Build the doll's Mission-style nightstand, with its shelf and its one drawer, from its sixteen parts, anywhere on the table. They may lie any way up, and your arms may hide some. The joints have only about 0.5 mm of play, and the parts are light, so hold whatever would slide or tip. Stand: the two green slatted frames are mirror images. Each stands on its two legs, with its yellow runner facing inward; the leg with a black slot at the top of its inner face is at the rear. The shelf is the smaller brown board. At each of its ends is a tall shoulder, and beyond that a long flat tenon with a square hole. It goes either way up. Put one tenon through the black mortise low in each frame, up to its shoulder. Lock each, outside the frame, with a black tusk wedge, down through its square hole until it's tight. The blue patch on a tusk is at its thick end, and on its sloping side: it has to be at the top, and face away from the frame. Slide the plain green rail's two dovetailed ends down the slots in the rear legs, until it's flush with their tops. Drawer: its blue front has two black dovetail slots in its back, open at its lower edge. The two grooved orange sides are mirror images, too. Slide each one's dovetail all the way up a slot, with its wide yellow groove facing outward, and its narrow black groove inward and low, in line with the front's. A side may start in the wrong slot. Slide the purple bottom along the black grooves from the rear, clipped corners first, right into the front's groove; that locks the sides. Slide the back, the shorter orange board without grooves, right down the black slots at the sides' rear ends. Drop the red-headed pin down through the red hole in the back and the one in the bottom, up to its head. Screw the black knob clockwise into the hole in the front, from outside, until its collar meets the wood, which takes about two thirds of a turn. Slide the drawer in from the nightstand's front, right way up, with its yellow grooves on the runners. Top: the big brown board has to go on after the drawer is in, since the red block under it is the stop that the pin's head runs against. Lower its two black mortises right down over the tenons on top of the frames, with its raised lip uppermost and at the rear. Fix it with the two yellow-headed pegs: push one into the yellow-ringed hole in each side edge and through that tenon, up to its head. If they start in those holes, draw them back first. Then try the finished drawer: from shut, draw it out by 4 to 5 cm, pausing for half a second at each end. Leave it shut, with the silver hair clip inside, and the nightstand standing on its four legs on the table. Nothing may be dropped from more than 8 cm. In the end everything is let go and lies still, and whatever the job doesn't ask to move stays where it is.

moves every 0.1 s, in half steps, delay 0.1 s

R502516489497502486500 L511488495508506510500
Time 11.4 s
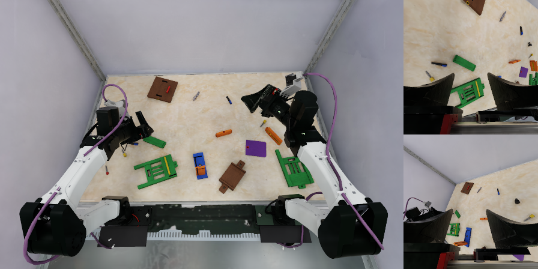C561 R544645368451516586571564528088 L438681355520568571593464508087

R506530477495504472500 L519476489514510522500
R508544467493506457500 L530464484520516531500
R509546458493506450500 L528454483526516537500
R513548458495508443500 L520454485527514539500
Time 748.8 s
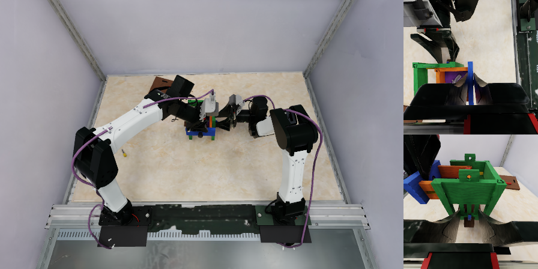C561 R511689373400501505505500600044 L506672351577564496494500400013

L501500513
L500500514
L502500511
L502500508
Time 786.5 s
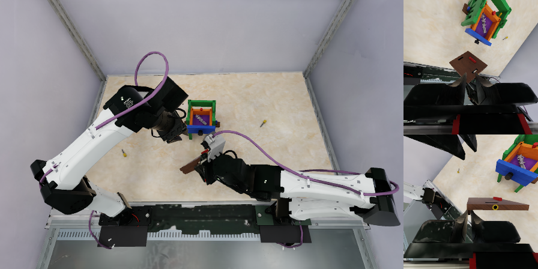C561 R494661311432545557573536559006 L484644331520587545585462536022

R505460521454518518495 L500498565547530498500
R504464519454518518495 L501496566550530497500
R503468521456518516495 L504492563550532497500
R501474520454518515495 L505492561549532495500
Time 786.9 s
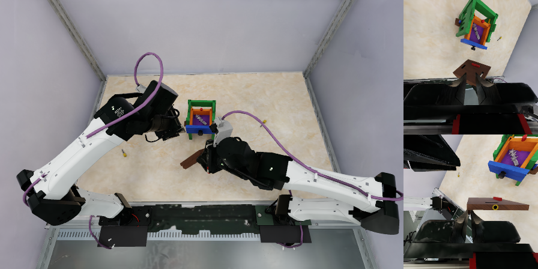C561 R496655316434550556574551543006 L481645335528579555588456517022

R502478523454518515495 L506492559549532495500
R502476523454518515495 L509494559548534493500
R502476523453518517495 L511492555548536493500
R500474522453518517495 L513490557549536492500
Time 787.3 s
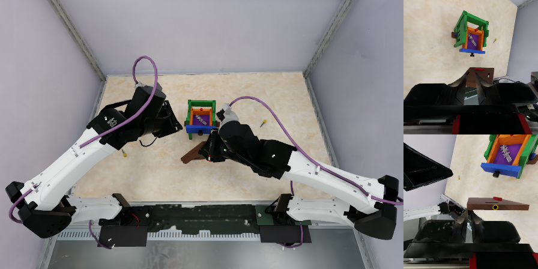C561 R499652322437556554575562524006 L479647340537568563589454498022

R499476523453518517495 L512490554549536492500
R499478523453518517495 L513490552550538493500
R499478526453518517495 L512488551552538491500
R499480526453518517495 L513488549552538491500
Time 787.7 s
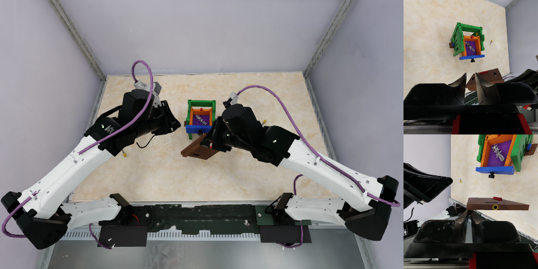C561 R500649327438560550573568507006 L478648344546559567587453482022

R499480526452518518495 L511490548553538492500
R498480528452518518495 L512486547553538492500
R498482528452518518495 L512488544555540493500
R497482529452518518495 L510486543556540492500
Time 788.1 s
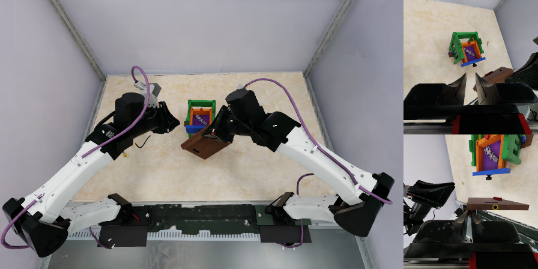C561 R502646335440566545567573484006 L477651349558546567581456460022

R497484529452518518495 L509488540556540492500
R497486529451518520495 L508488539556540492500
R498486532451518520495 L507490536558540493500
R498488532451518520495 L505494535558540493500
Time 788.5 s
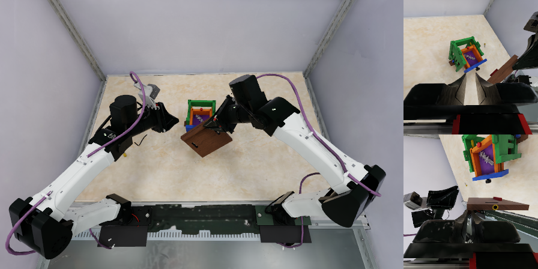C561 R503645341440569541560573467006 L476653353568534565573460445022

R498488532451518520495 L505504535557540495500
R498488532449518522495 L505510532554540495500
R497490534448518520495 L503510531555540496500
R498492535448518520495 L501510527557540495500
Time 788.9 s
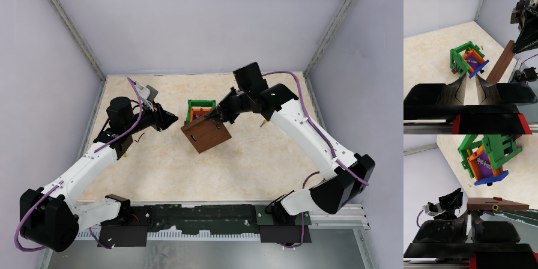C561 R505644350439571535549569446006 L475656358579520558561469427022

R498494535448518520495 L499514523558540496500
R498496532447518522495 L497516522558538496500
R498496532445518521495 L495520518558538496500
R497494534444518523495 L493522517558538496500
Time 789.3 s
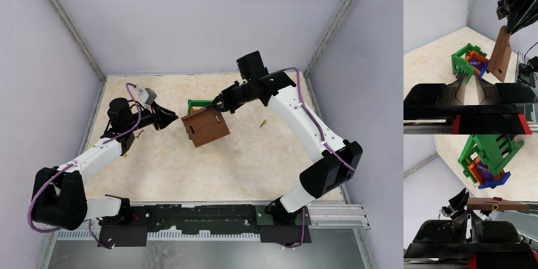C561 R507644358437572530540562432006 L475661362587510549550479416022

R497496534444518523495 L493542510553532497500
R498498532444518523495 L494560501545526497500
R498500528444518523495 L496574492537518498500
R496500524447516522495 L497578491532512500500
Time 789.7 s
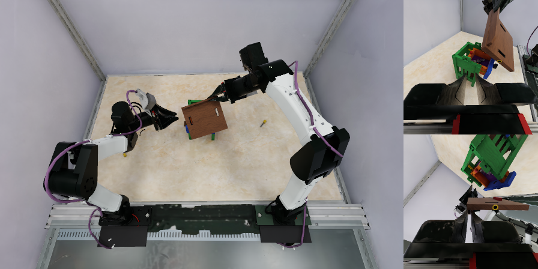C561 R508644368435572523527550418006 L475671366593501537537490408022

R496500514452514521495 L493560493529506500500
R496500514452514521495 L492562494526504501500
R494500516451514520495 L489568495523502501500
R493498514455512520495 L490564493521500502500
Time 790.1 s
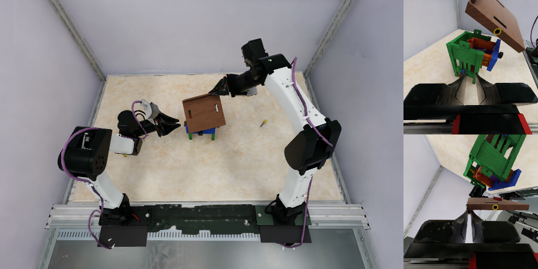C561 R509645372433572519518542411006 L475681366594499535535493406022

R496504521451514520495 L488544492519500501500
R498510521447516522495 L488512492519500501500
R498510525444518523495 L487496494522500500500
R499514523444518523495 L488498492516500501500
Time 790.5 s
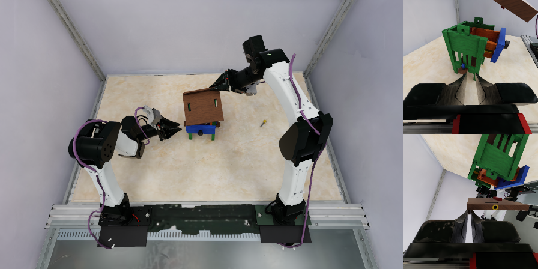C561 R510646379431570516510531405006 L475688365594499534534495406022

R498514518447516522495 L488502492513500502500
R495512511449514522495 L488506492511500502500
R494512506454512522495 L491506492509500501500
R493514503457510522495 L494506494506500502500
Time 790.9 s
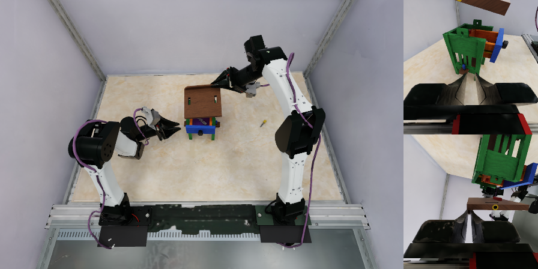C561 R511649385428569512500518402006 L474687365594497534534499406022

R491524496463508519495 L498504496
R489530491468504515495
R489534488474502514495
R489530488477502513495
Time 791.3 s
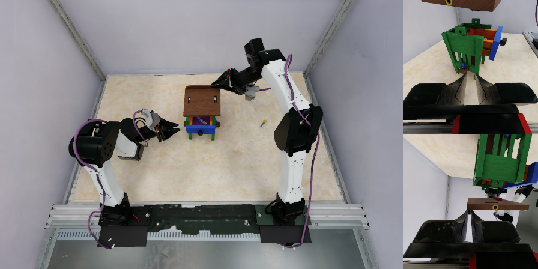C561 R511653387427568510496510401006 L474688364594497534534502406022

R489518488478502514495
R489508488481500514495
R490502486483500515495
R490506483483500515495
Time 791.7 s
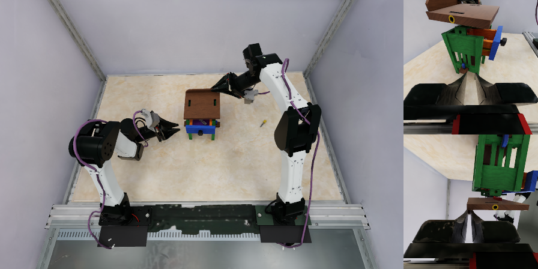C561 R511658387427568509496508400006 L474688364594497534534502406022

R491512482481500514495
R491506482481500514495
R492496483485500512495
R494494484484502509495
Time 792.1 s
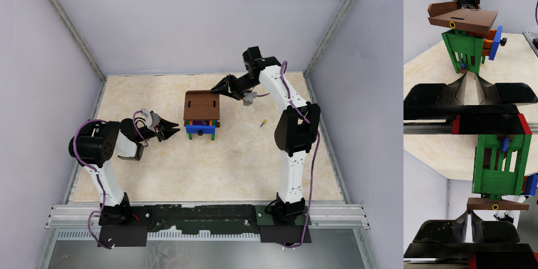C561 R511661387426567508496507400006 L474688365594497534534502406022

R495494482484502509495
R497494483483502508495
R497494483483502508495
R497492483484502506495
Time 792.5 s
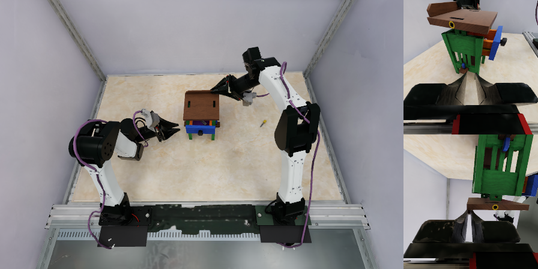C561 R511661388425566508496507400006 L474688364594497534534502406022

R497492483486502507495
R497492483486500507495
R498492484488500507495
R498488489494498506495
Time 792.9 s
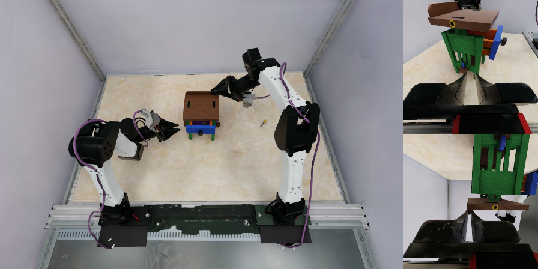C561 R511661386424565505494501400006 L474688364594497534534501406022

R497490493
R498492496
R500492500
R500494500
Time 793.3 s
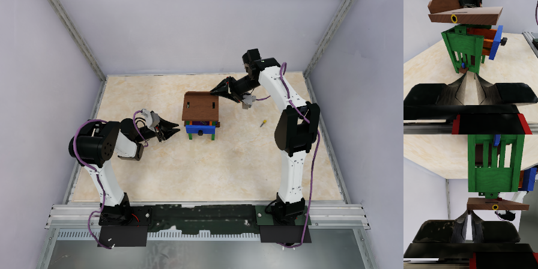C561 R510661385423564503495499400006 L474688364594497534534501406022

R502494501
R499494502
R501494503
R501494503
R502494501
R499494502
R499496502
R501496503
R501496503
R501496503
hold
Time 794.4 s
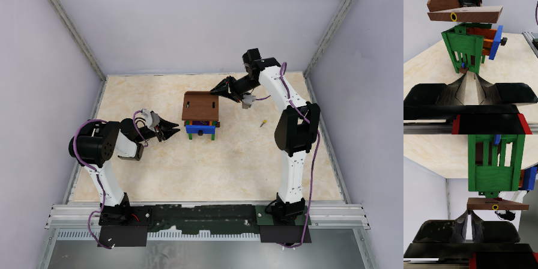C561 R510660385423564504495499400006 L474688364594497534534501406022

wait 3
R500504500
R502508501
R502512501
R502514501
R501518503
R501520503
R499520502
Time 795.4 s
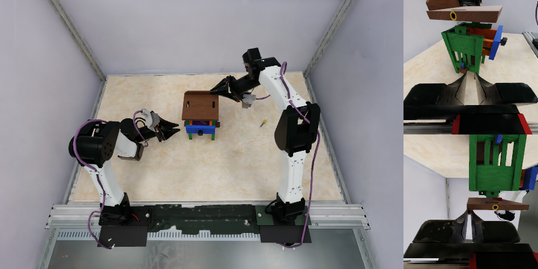C561 R510660385423564504495500400006 L474688364594497534534501406022

R500522500
R500522500
R501522498
R501520498
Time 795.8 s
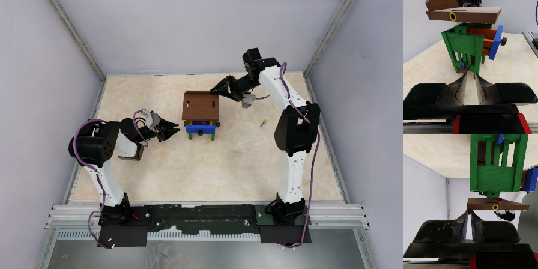C561 R510660386423564504495501400006 L474688364594497534534501406022

R501520498
R500516500
R500508500
R499504502
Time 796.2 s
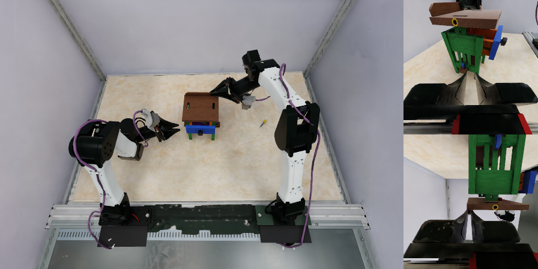C561 R510662385423564504495500400006 L474688364594497534534501406022

R502504501
R500504500
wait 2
R500508500
R501514503496502499495
R501514503
